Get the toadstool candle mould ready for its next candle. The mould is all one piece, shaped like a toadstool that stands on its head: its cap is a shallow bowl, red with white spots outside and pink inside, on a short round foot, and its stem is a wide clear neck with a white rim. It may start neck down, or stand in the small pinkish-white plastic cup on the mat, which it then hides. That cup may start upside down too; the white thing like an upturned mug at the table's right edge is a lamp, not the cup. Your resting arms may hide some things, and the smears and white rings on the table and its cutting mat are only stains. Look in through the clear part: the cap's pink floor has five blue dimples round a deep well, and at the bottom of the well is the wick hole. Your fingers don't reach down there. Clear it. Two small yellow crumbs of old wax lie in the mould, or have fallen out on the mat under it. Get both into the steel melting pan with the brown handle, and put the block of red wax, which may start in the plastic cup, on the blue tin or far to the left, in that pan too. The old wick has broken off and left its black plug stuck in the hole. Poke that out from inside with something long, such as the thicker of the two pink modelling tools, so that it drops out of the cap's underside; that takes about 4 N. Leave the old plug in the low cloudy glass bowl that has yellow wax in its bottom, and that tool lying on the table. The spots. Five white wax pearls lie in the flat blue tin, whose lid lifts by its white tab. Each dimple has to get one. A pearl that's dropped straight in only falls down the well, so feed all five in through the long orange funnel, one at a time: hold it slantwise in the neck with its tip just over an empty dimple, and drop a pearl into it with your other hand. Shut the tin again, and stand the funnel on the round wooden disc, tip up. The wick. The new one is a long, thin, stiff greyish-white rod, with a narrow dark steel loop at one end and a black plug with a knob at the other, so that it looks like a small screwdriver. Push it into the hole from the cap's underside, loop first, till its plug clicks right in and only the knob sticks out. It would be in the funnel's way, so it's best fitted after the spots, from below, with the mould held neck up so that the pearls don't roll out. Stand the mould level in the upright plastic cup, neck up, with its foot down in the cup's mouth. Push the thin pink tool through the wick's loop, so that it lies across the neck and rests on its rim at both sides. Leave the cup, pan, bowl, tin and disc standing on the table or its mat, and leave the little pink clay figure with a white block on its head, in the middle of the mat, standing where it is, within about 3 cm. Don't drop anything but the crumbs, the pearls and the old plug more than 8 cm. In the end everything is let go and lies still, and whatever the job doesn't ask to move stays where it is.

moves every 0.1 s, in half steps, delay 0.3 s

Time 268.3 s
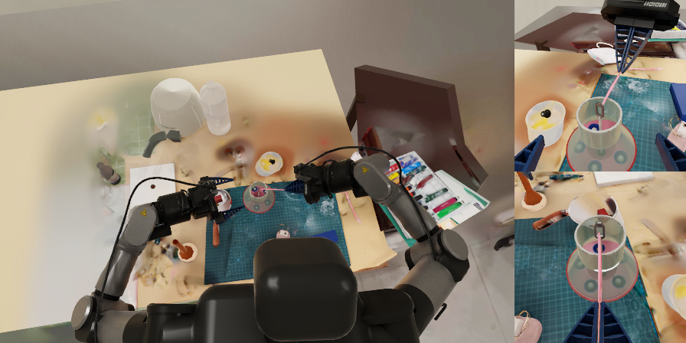C567 R526764346423564504504499600001e614721287 L489755339588531536538502407088e409734252

R490500500
R492500501
R490498500
R490498500
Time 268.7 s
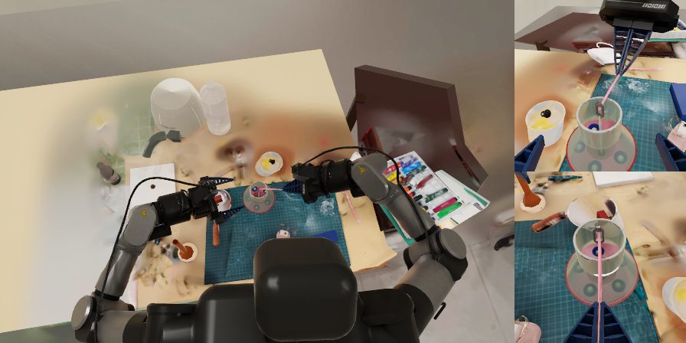C567 R524764346423564504505500600001e613721288 L489755339588531536538502407088e409734252

R490500500
R492500501
R490500500
R489500502
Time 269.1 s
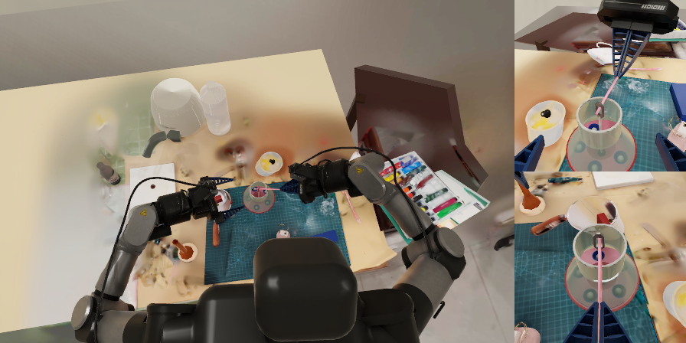C567 R522764346423564504505500600001e612721288 L489755339588531536538502407088e409734252

R490500500
R492500501
R492500501
R489498502
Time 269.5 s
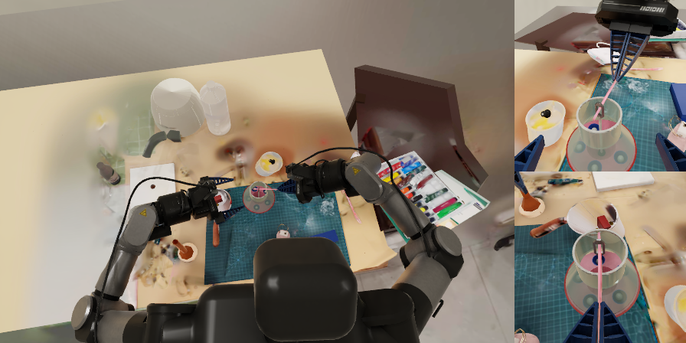C567 R520764346423564504505500600001e611722289 L489755339588531536538502407088e409734252

R489498502
R490500500
R492502501
R492502501
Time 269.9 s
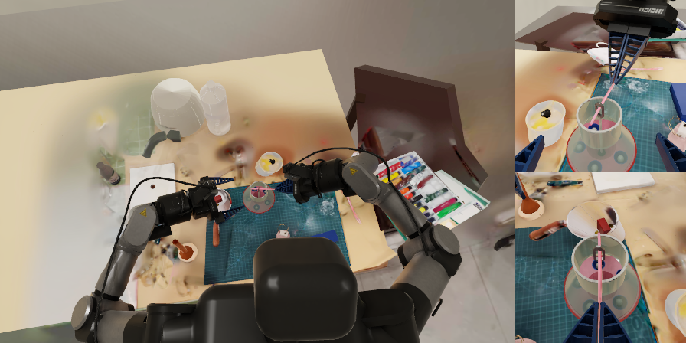C567 R518764346423564504504499600001e610722290 L489755339588531536538502407088e409734252

R489500502
R489500502
R491502503
R492502501
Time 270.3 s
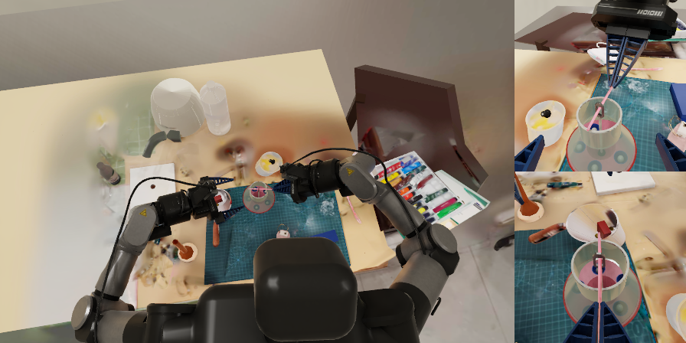C567 R516764346423564504504499600001e609722291 L489755339588531536538502407088e409734252

R492502501
R492502501
R491502503
R491502503
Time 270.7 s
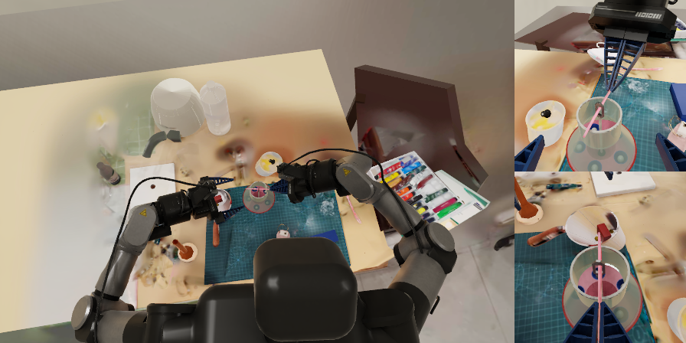C567 R514764346423564504505500600001e608723291 L489755339588531536538502407088e409734252

R491502503
R496502501
hold
hold
